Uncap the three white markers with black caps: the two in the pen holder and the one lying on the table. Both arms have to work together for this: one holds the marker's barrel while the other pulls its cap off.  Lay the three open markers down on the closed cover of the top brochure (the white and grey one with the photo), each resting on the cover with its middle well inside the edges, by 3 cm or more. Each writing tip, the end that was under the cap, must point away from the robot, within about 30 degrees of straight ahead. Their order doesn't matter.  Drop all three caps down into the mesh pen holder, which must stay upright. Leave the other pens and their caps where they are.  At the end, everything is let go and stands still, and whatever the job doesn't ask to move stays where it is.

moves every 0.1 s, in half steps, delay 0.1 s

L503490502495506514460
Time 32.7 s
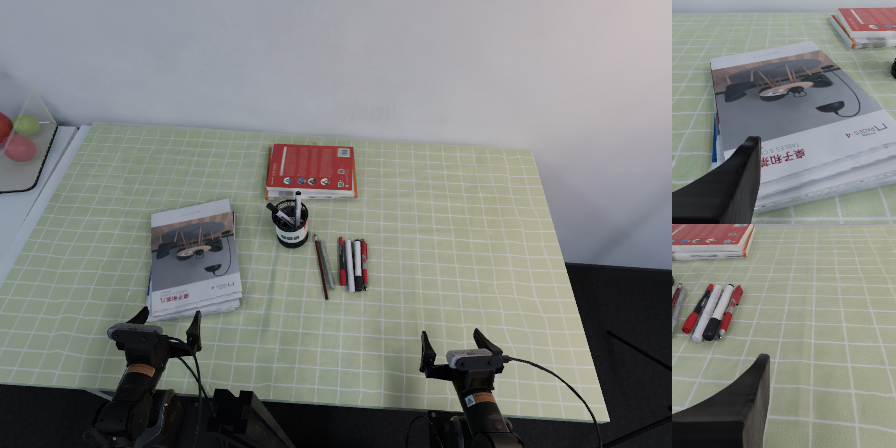C557 R560698315492537593600505506100 L421699326506532594600504493100

L505480503488514528460
L507470507485520539460
L508466510485522543469
L507468515484522545482
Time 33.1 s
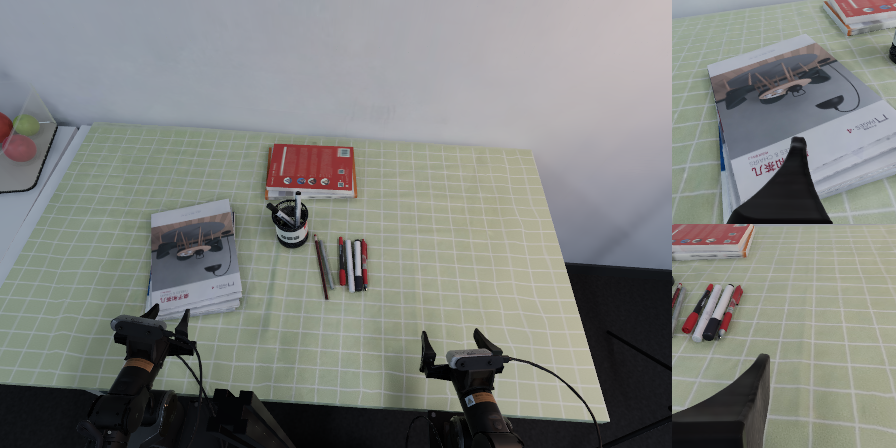C557 R560698315492537593600505506100 L422695326507540591597519484043

L506468516484524545493
L508468520486524544500
L507470522486524544500
L507472525486524544500
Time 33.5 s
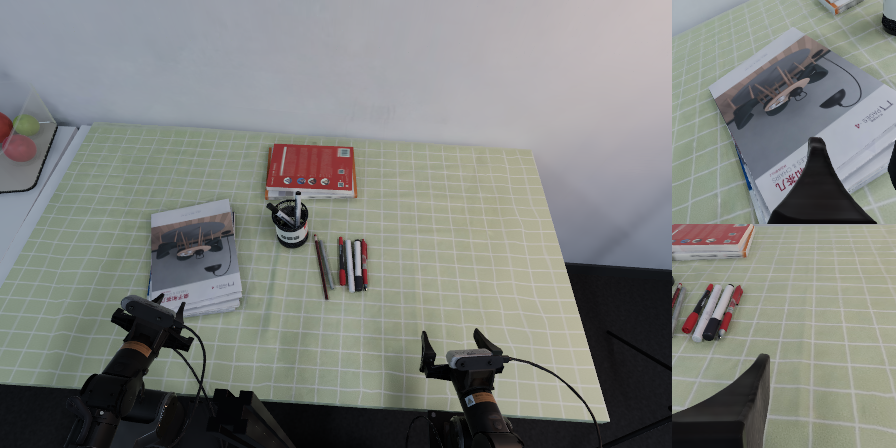C557 R560698315492537593600505506100 L423691329508549587588538471037

L508472527486524544500
L510474531486526544500
L509474533486526544500
L511476537489526544500
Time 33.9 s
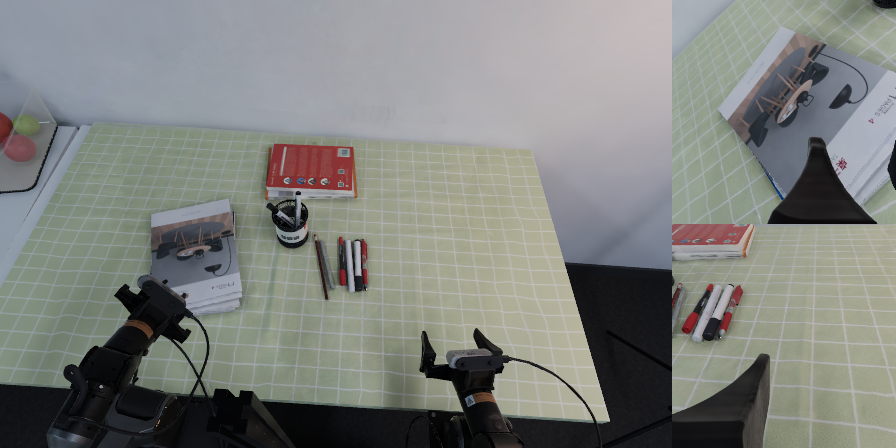C557 R560698315492537593600505506100 L424687333507557582572554456037

L513476538489526544500
L513478541489526544500
L514480544489526544500
L515482545489526544500
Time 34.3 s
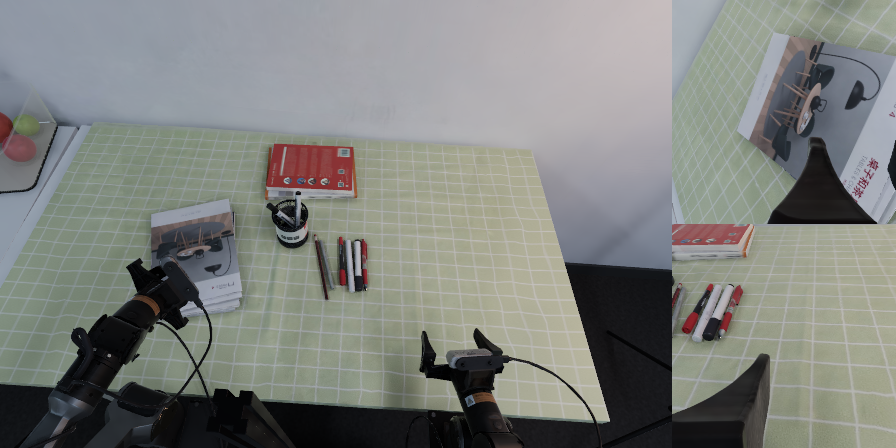C557 R560698315492537593600505506100 L426683339504564577549566443037

L517482546489526544500
L520484548490526542500
L522486549490526542500
L524488550492526543500
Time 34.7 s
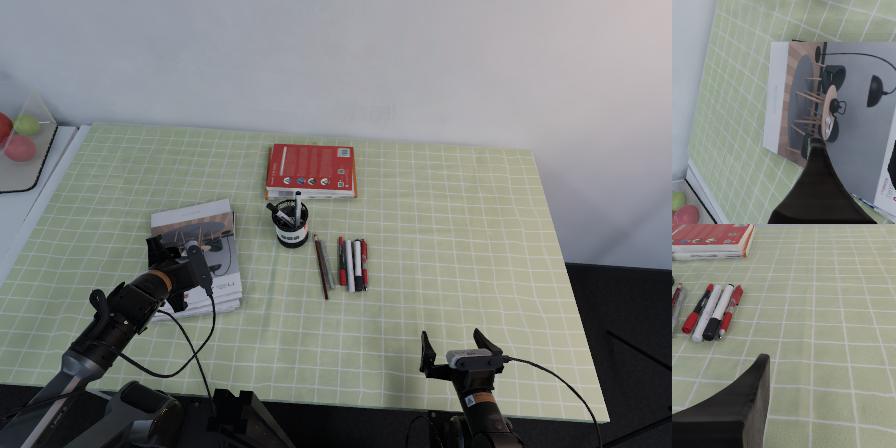C557 R560698315492537593600505506100 L429681347499569573523571433037

L525490551491526545500
L527492553491526545500
L528494554492526543500
L533498554492528543500
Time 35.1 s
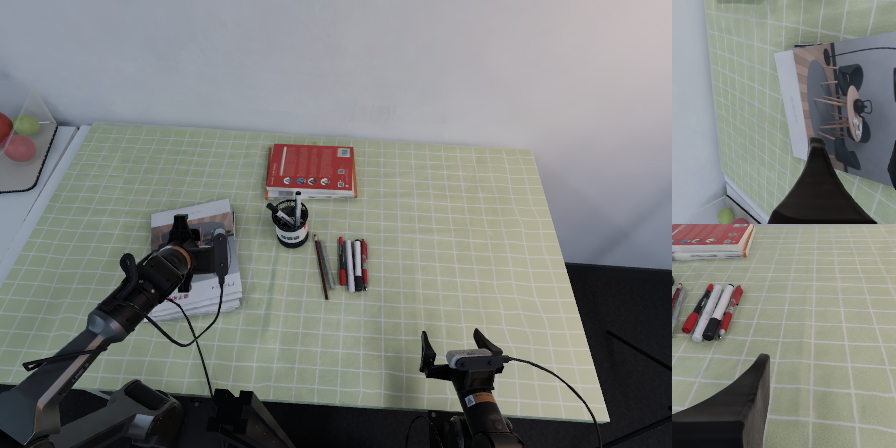C557 R560698315492537593600505506100 L434680357492572568492568427037

L536496554494528544500
L538498553494528544500
L538500553494526544500
L541504553494526544500
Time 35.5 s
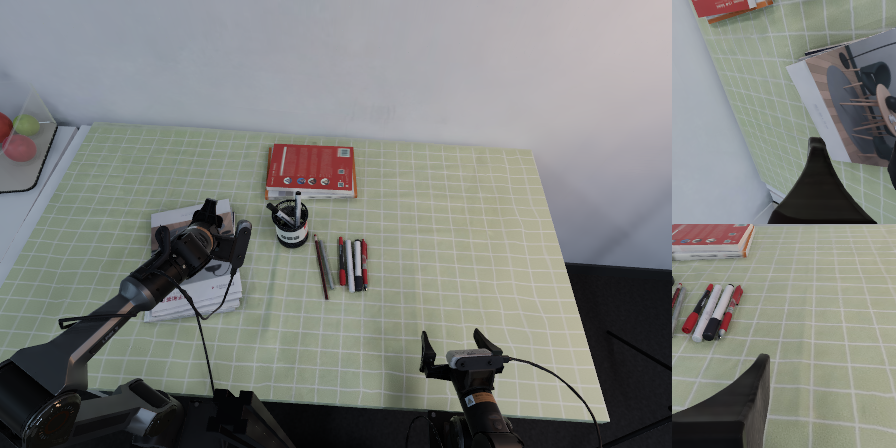C557 R560698315492537593600505506100 L439680364487573567468561428037

L544506552495526545500
L548508550495526545500
L549508549495526545500
L552510548495526545500
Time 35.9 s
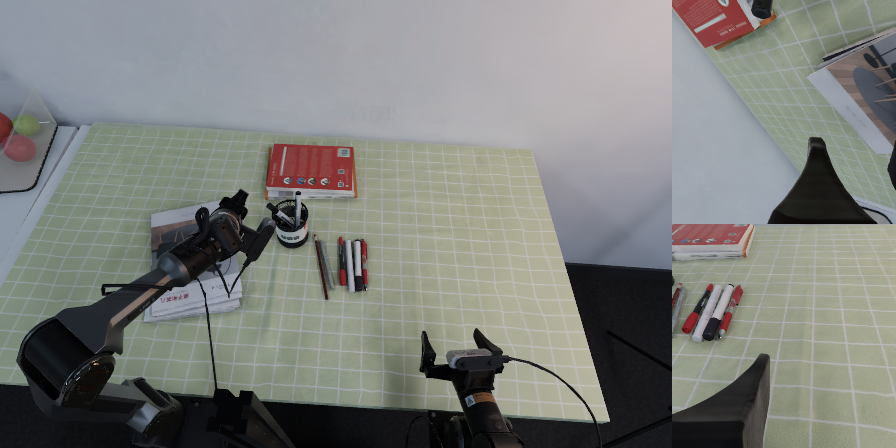C557 R560698315492537593600505506100 L447682373480571568443548433037

L553514546497526547500
L556516546497526547500
L557518544498526545500
L560518539498524545500
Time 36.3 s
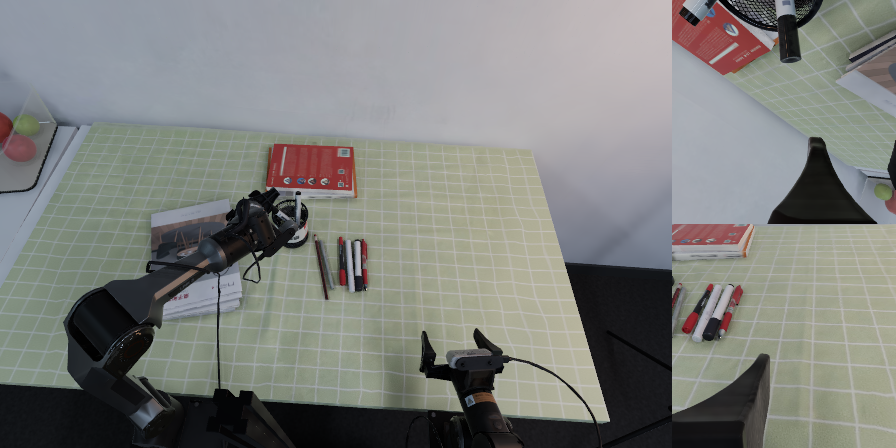C557 R560698315492537593600505506100 L456686381474567570424530443037

L561520538500524546500
L565522536500524546500
L567524534501524547500
L564524527501524544500
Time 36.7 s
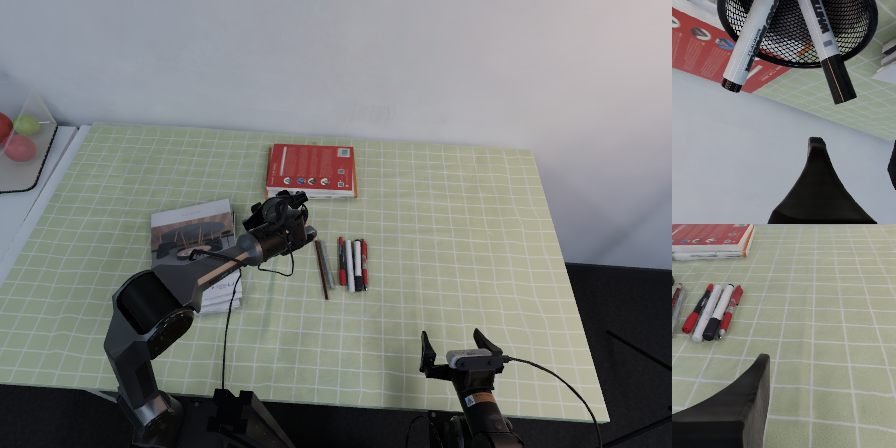C557 R560698315492537593600505506100 L469691388469560573410507456037

L557520520502520540500
L546516515502516533500
L528506509501510523500
L520504506502506518500
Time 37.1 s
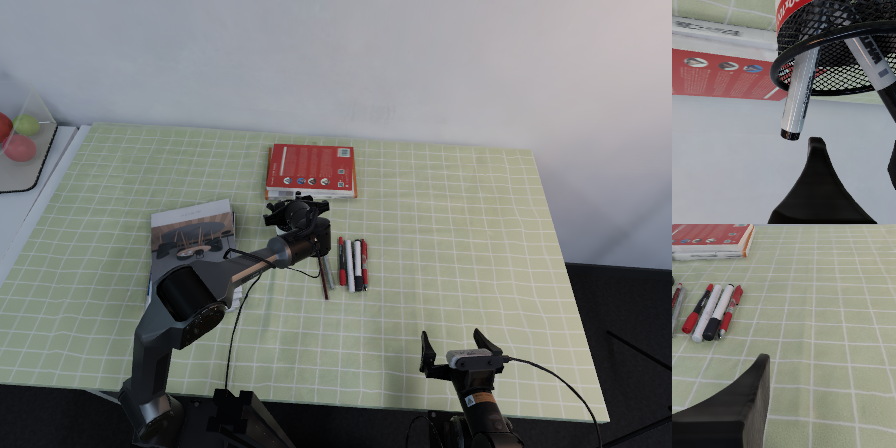C557 R560698315492537593600505506100 L477696391467555577406490467037

L521504505503506517500
L521504505503506517500
L519504504503506517500
L518502503503504514500
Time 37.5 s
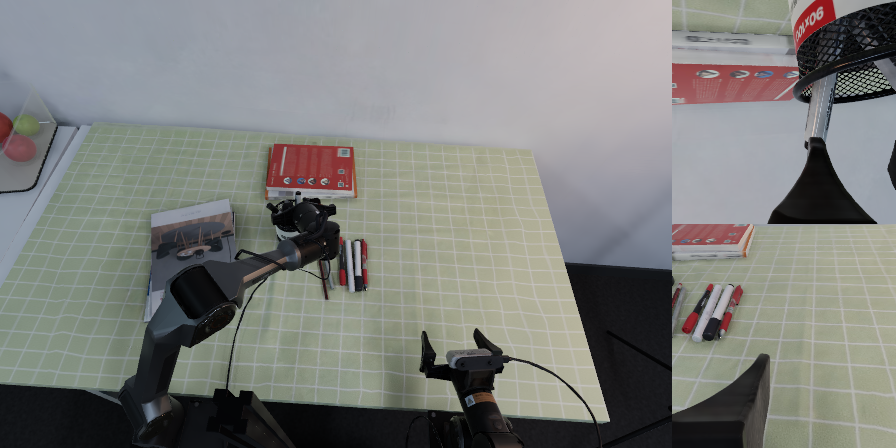C557 R560698315492537593600505506100 L480698392466552578406484470037

L516502501503504514500
L516502501503504514500
L515502503503504514500
L509498501503504509500
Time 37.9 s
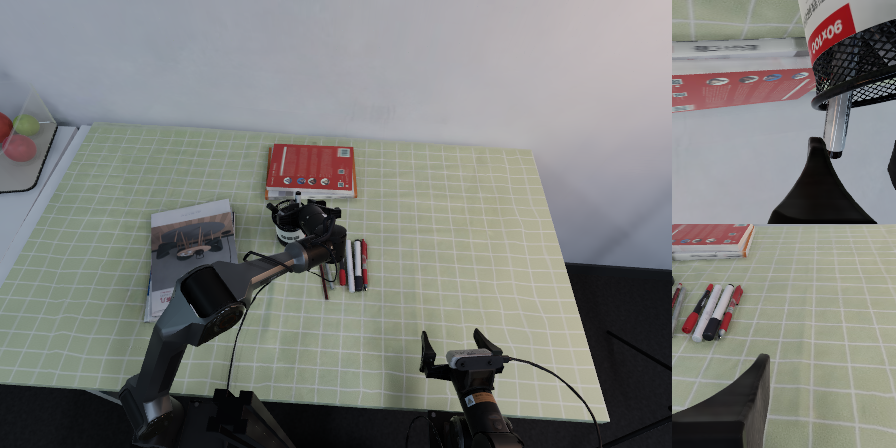C557 R560698315492537593600505506100 L482699393465550579406478473037

L504496501503502507500
L503494499
L501494498
L501494498
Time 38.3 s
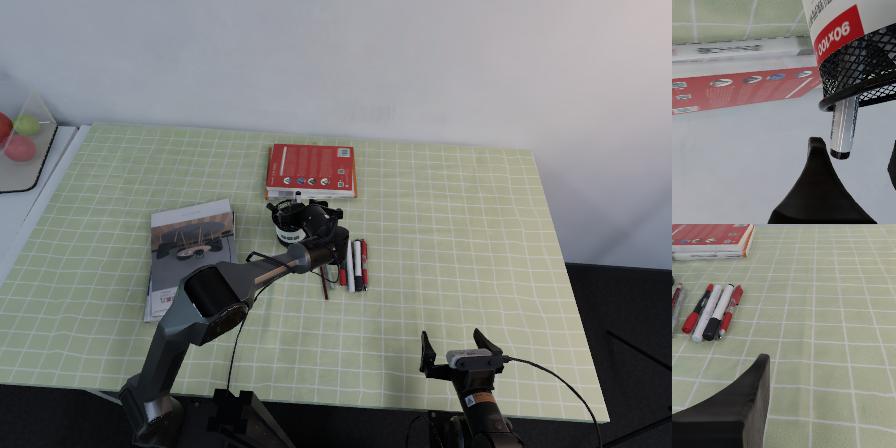C557 R560698315492537593600505506100 L483699393465549580406477474037

L501496498
L501496498
hold
hold
hold
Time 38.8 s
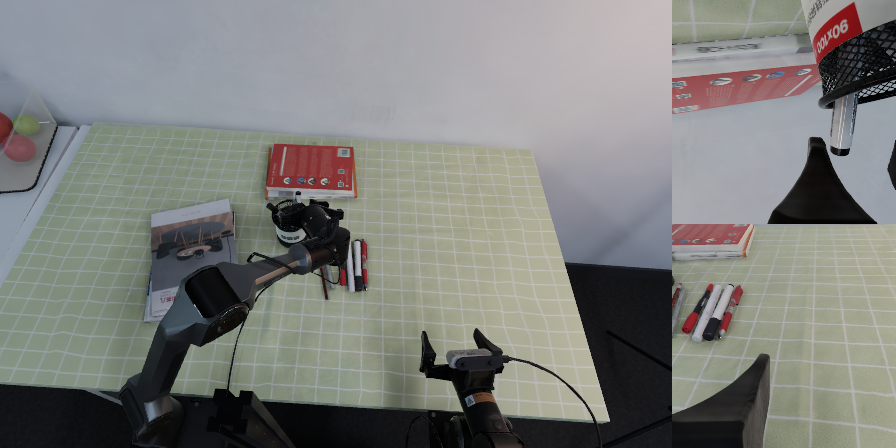C557 R560698315492537593600505506100 L483699393465548580407476473037

hold
hold
L490508522493498495500
L480514547485496490500
L474524555487498491500
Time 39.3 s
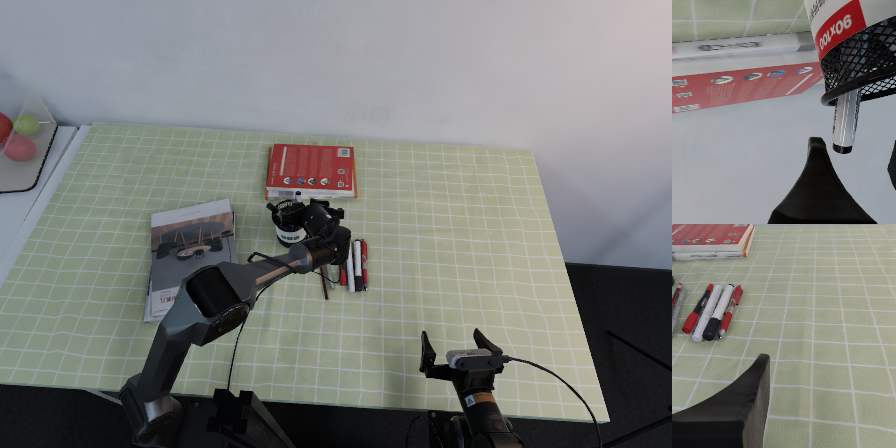C557 R560698315492537593600505506100 L483699394465549580407476474037

L472532554490498490500
L484530537495500494500
L493522527496502495500
L500514514
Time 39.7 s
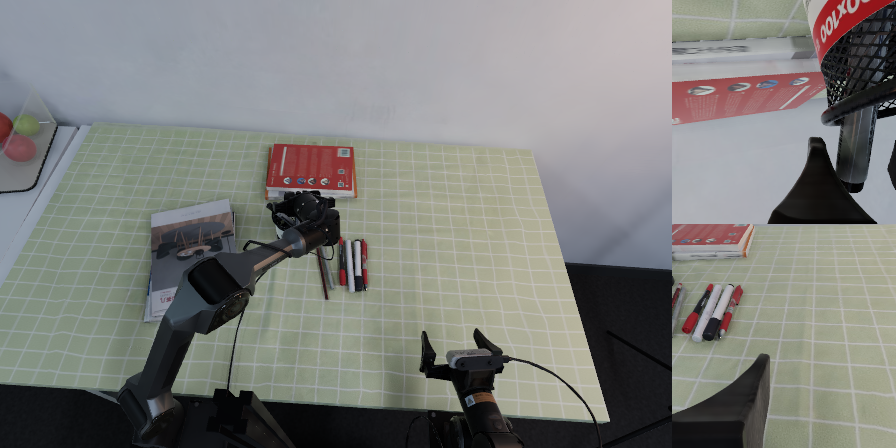C557 R560698315492537593600505506100 L478703402464554576407477472037

L504508508
L504504505499502494464
L502504504499500494464
L502504504499500494478
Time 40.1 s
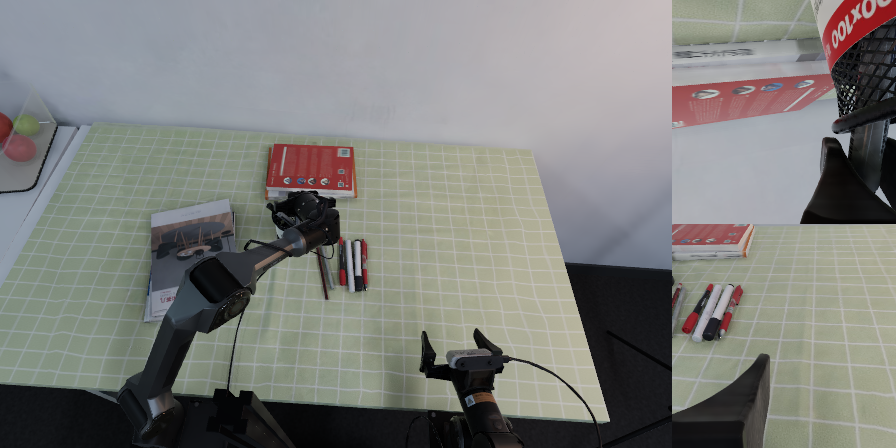C557 R560698315492537593600505506100 L479703403465554577407477473018

L499504504499500494487
L501504503498500496487
L501504503499500497487
R485476504493490495460 L492476504502498494490
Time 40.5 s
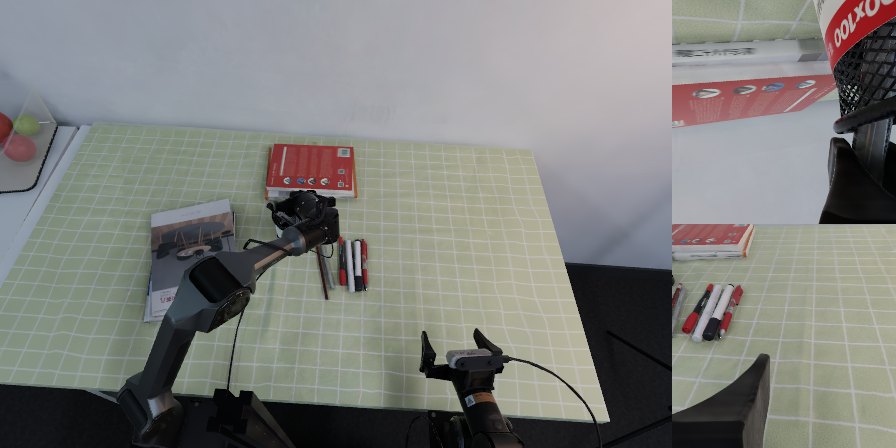C557 R560698315492537593600505506100 L479703403465555576406478473014

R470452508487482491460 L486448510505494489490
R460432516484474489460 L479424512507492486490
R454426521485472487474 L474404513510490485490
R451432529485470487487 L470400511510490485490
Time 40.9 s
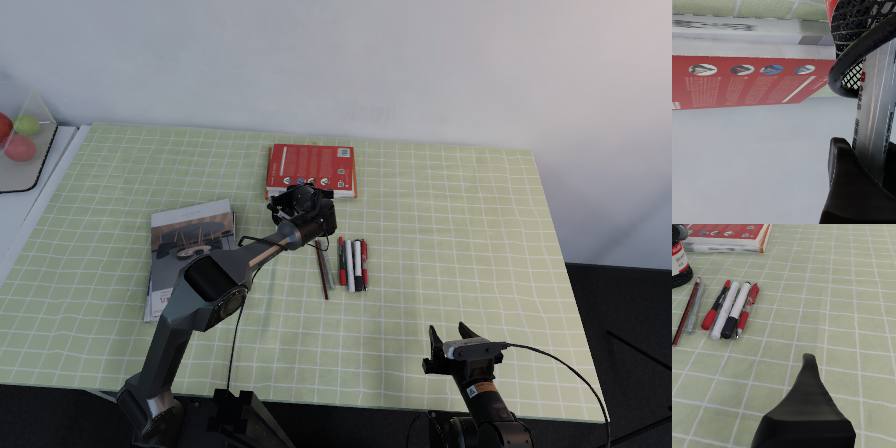C557 R556690316485543589599502515047 L477697405467555577406485471009

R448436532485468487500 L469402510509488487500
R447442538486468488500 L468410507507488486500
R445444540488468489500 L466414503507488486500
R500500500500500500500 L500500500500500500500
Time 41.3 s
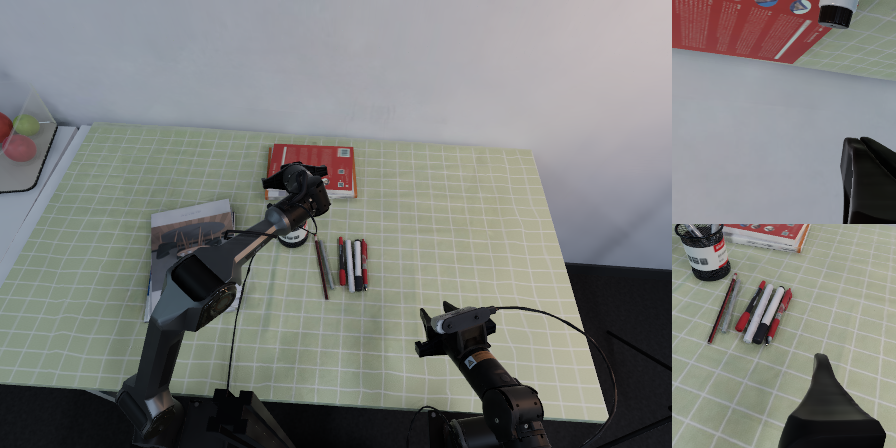C557 R547678322473552581594498533040 L474681409469554578406496465000

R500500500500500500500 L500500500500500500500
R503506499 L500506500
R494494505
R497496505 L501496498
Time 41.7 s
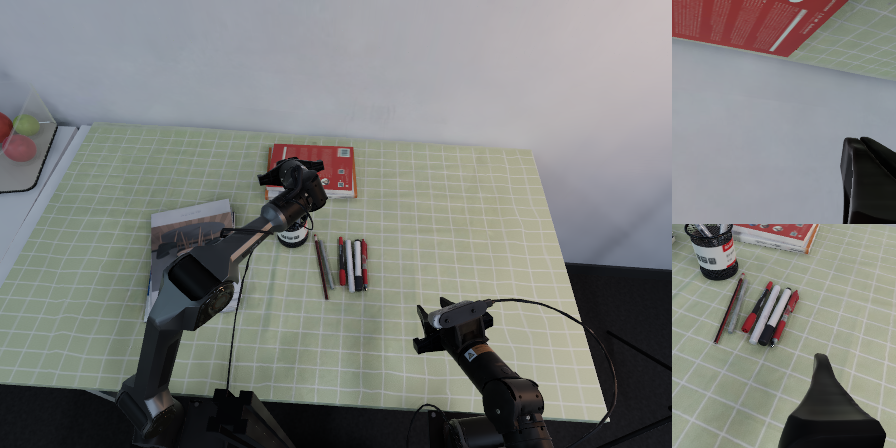C557 R547679322473552581594498533040 L473682409468554578407496464000

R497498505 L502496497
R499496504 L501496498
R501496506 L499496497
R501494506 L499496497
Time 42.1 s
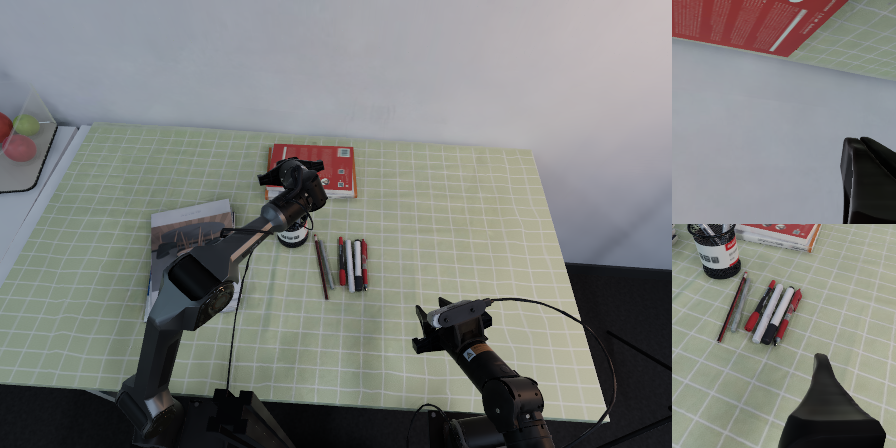C557 R547679322472553580594498533040 L473682409468554578407496464000

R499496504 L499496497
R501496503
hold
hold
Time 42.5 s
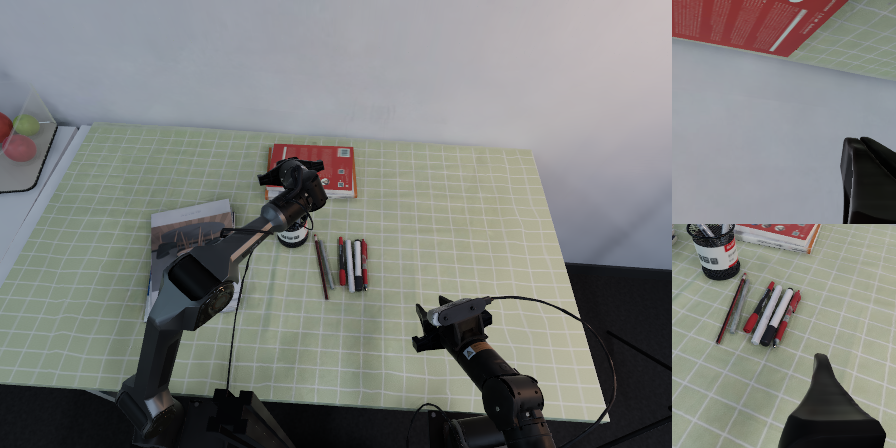C557 R547678322473553580594498533040 L473682409468554578407496464000

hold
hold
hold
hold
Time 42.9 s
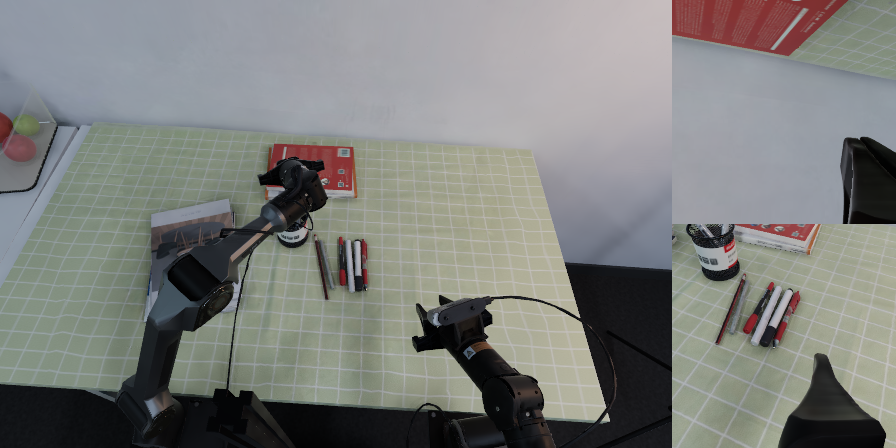C557 R547678322473552581594498533040 L473681409468554578407496464000

hold
L511518488497502505536
L522536476494504508536
L529548464492506512526
L533552460493506514507
L519534472496502509500
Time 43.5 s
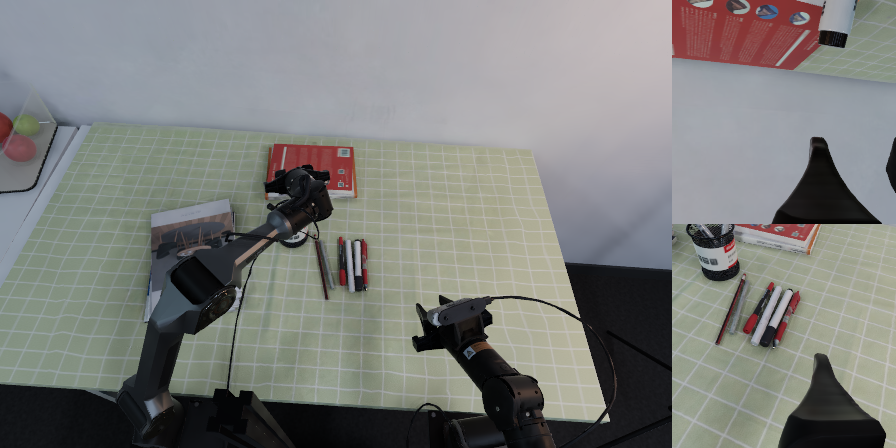C557 R547678322473552581594498533040 L478687404469555577406490469035

L513530475496502509500
L509532477496500509500
L510534475495500511500
L508526481495500507500
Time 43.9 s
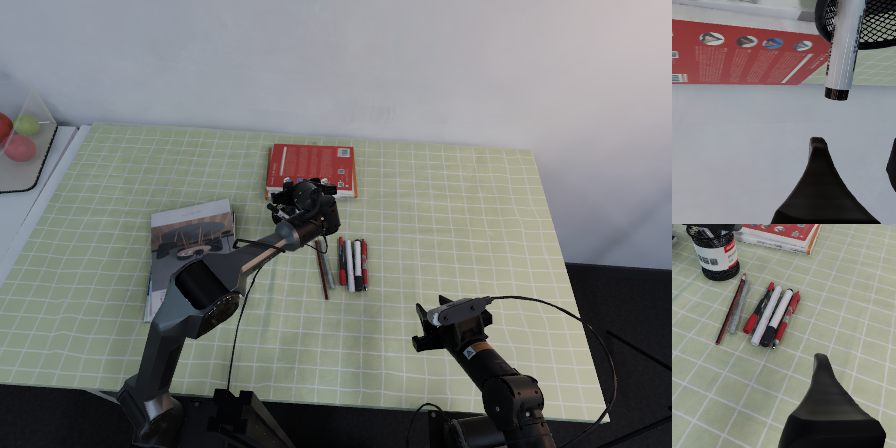C557 R547678322473552581594498533040 L480691399468555577405485471035

L504524483495500507500
L502526487495500507500
L502526487497500508500
L502524487497500508500
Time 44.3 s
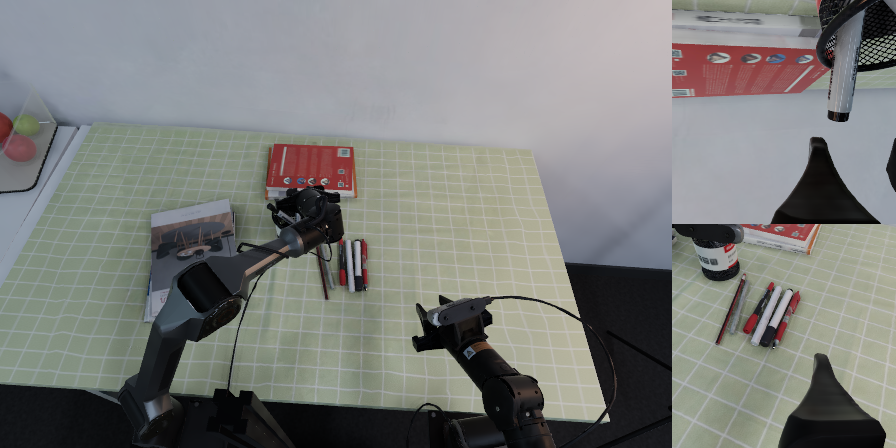C557 R547678322473552581594498533040 L482693397468555577405483473035

L502522487497500508500
L502522487497500508500
L502522487497498508500
L498520492497498505500
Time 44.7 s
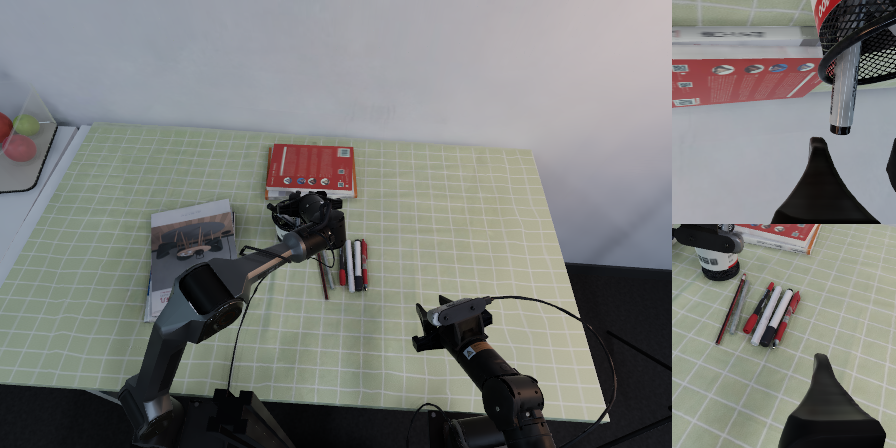C557 R547678322473552581594498533040 L483695395467555577405480474035

L496516495
L494514498
L494514498
L494514498
L494514498
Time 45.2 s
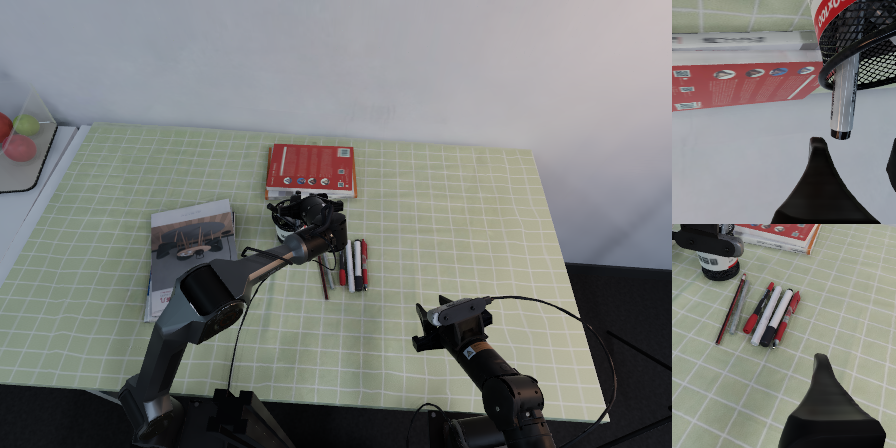C557 R547678322473552581594498533040 L483695394467555577406479474035

L496510499
L496508499
L497504501
hold
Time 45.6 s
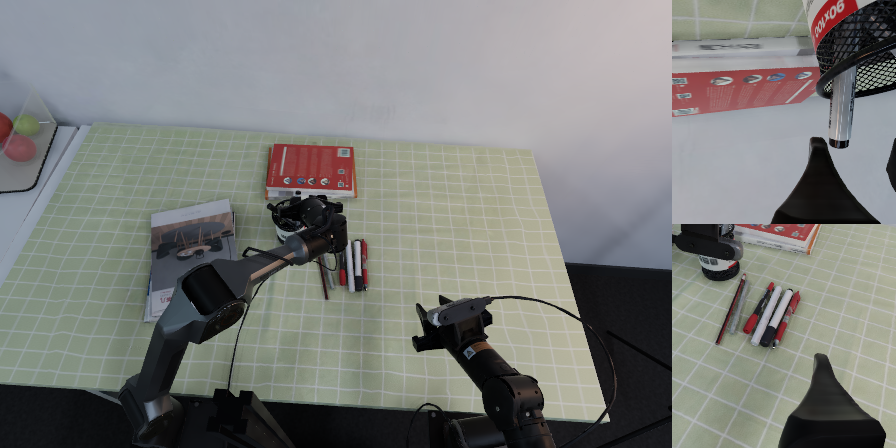C557 R547678322473552581594498533040 L483697394466555576406478474035

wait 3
L493510517
L487518530
L485522539499500497500
L492512533
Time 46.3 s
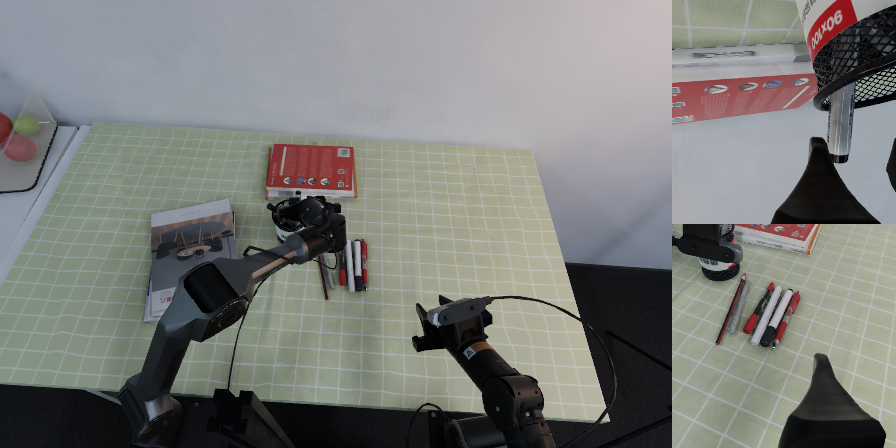C557 R547678322473552581594498533040 L481700396464556575407477473035

L497508529
L500506524502504497500
L503506524502504497500
L503504524
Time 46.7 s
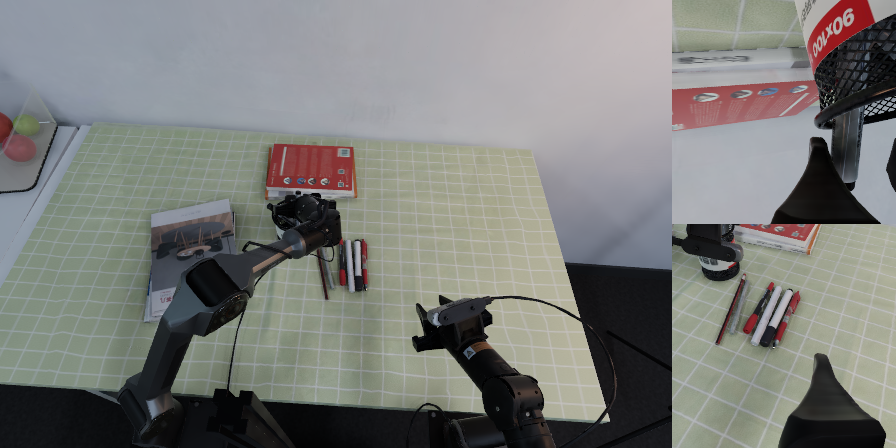C557 R547678322473552581594498533040 L479703399464557574407477472035

L501502523
L504500519502504497500
L504498519504504498500
L502500521504504498500
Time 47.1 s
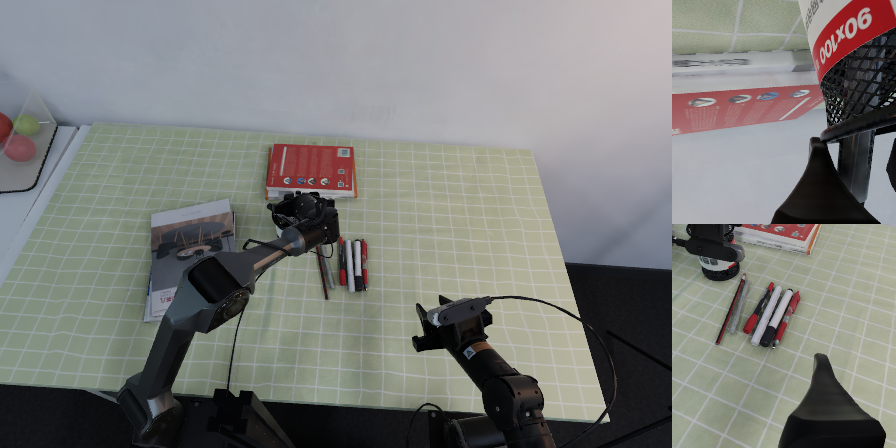C557 R547678322473552581594498533040 L478704402464557574407478472035

L503498517504504498500
L505496513
L508492510
L509492508502504497465
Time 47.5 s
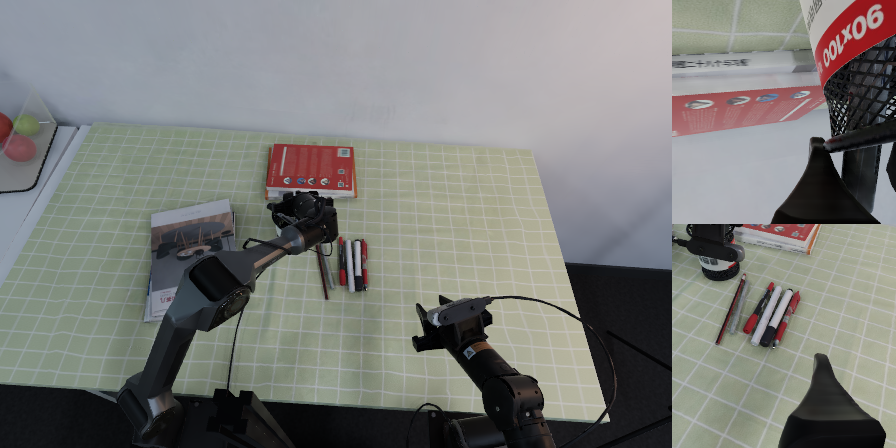C557 R547678322473552581594498533040 L477705403464557574407478472035

L509492508502504497465
L507494507501504498479
L505500503501504498488
L503500502501502498488
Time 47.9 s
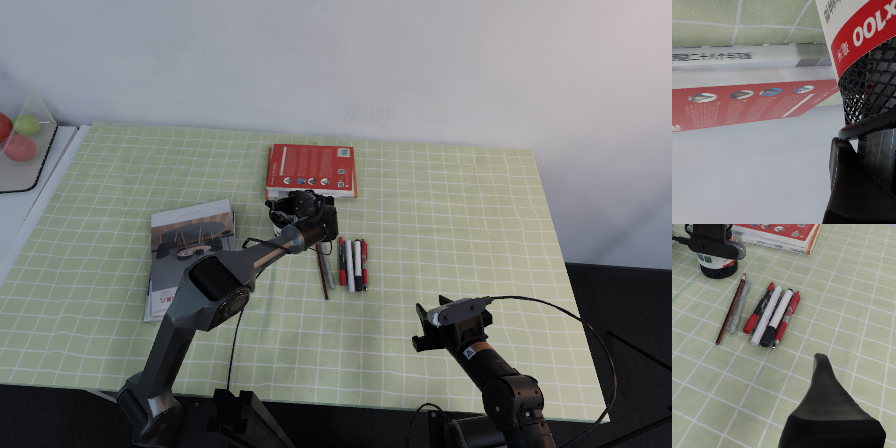C557 R547678322473552581594498533040 L478704404465556575406478473012

L503500502501502498488
hold
hold
hold
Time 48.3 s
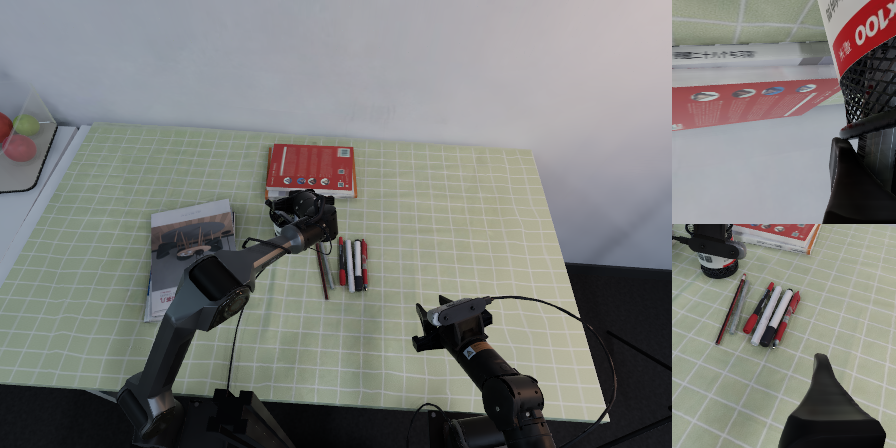C557 R547678322473552581594498533040 L478704404466556575406479473012

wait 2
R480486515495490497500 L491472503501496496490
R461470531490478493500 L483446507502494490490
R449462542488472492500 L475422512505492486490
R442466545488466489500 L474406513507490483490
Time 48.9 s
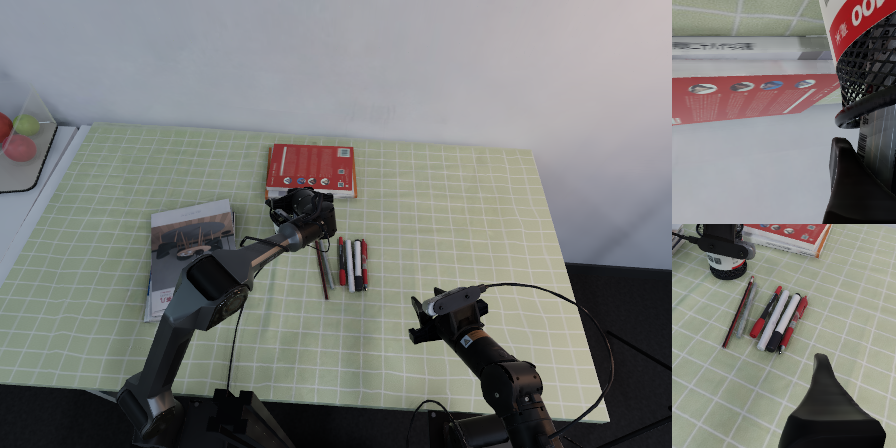C557 R543675326469555578592497539040 L477701405467557575406482472012

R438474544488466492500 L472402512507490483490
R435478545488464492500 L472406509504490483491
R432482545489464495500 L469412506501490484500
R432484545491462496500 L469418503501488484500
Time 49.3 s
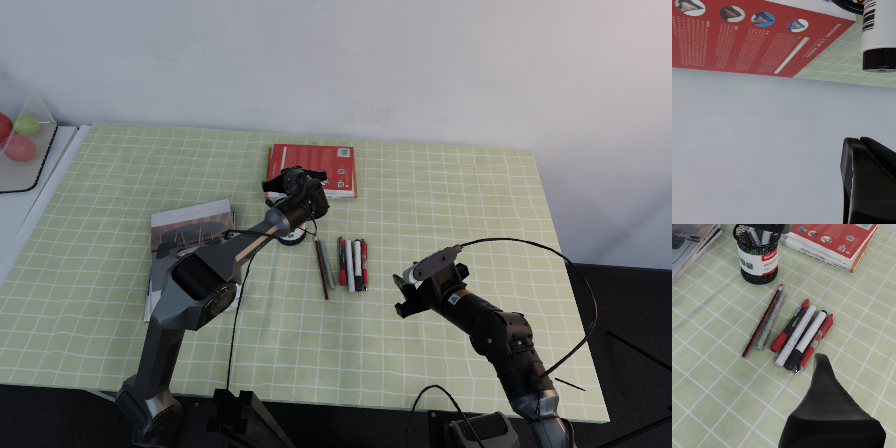C557 R534669335459561568583495555040 L474687408469556577406492468000

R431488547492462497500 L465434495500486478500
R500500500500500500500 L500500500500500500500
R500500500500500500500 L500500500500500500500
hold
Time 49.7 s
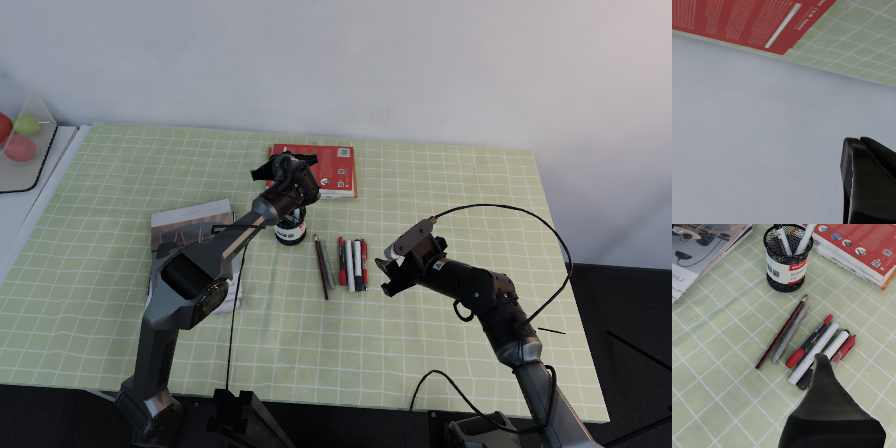C557 R528668341453564561577495564040 L469680409469558575407498463000

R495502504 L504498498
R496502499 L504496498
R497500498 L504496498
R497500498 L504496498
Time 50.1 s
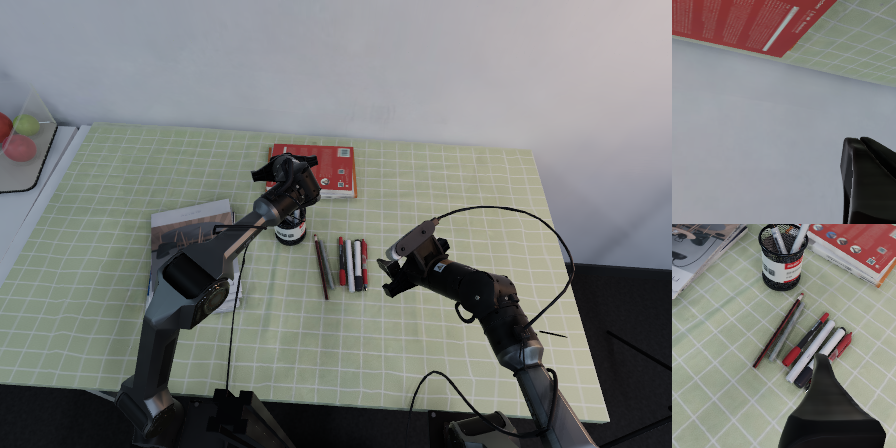C557 R528668341453564561576495564040 L470680409469557576407498463000

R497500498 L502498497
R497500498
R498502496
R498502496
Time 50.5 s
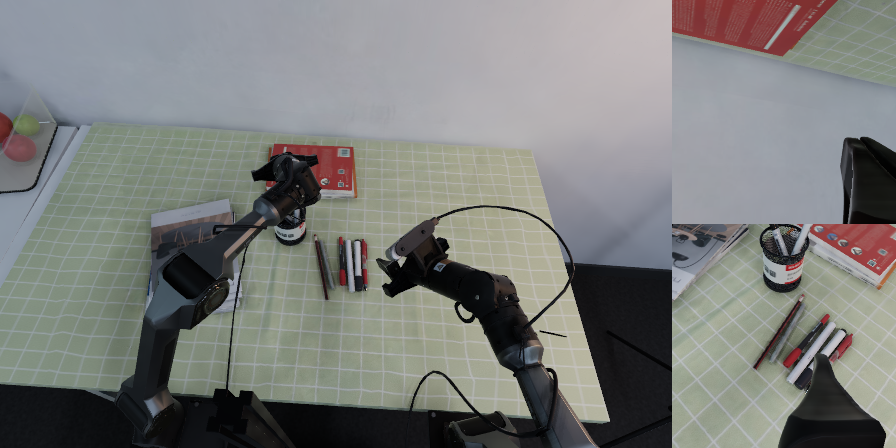C557 R527668341452564561576495565040 L470680409469558576407498463000

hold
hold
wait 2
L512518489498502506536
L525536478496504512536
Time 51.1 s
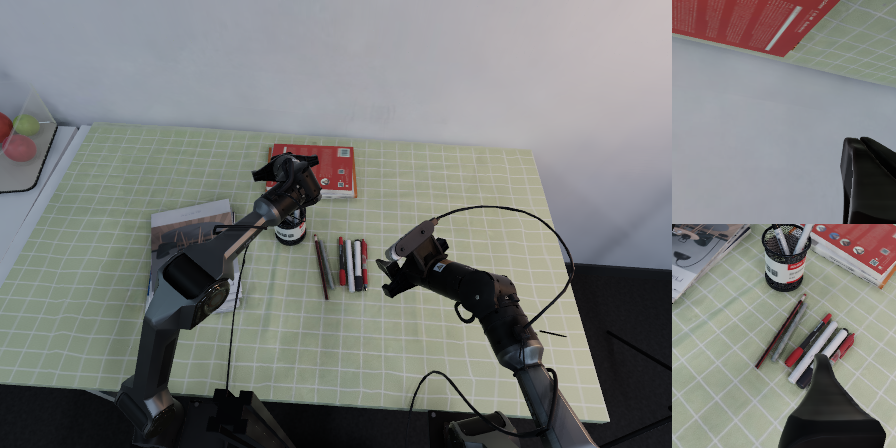C557 R527668341452564560576495565040 L471680409469558576407498464010

L533550467494506515526
L532556464495506518507
L519542476497504515500
L514538480497502515500
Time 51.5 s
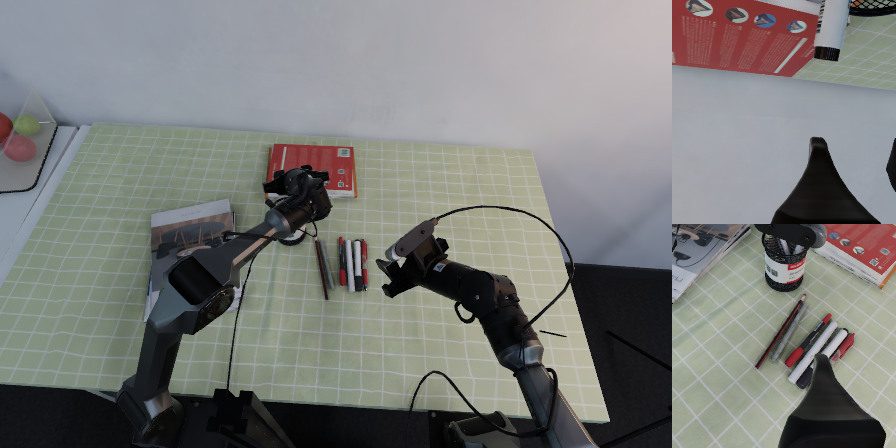C557 R527668341452564560576495565040 L476686404469558575406491468035

L511534481500502514500
L510536478500502514500
L506528485499502512500
L505524486499502512500
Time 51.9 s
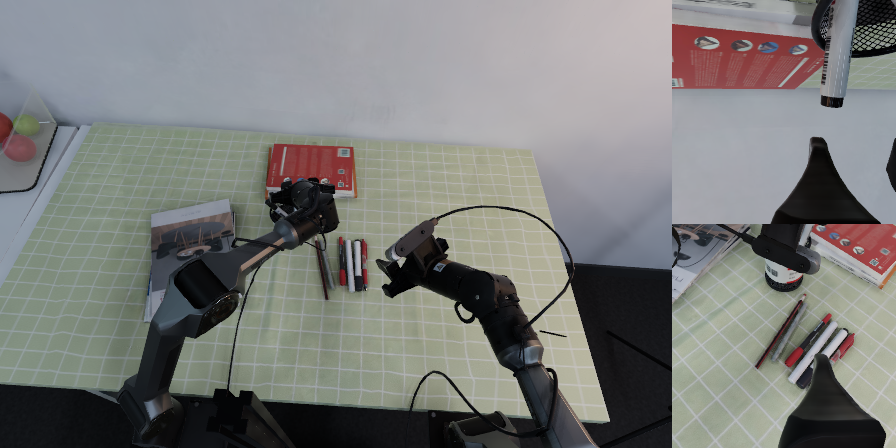C557 R527668341452564560576495565040 L479691400467557576406485470035

L502520490500502510500
L504520488500502510500
L502520490499502509500
L504518491499500509500
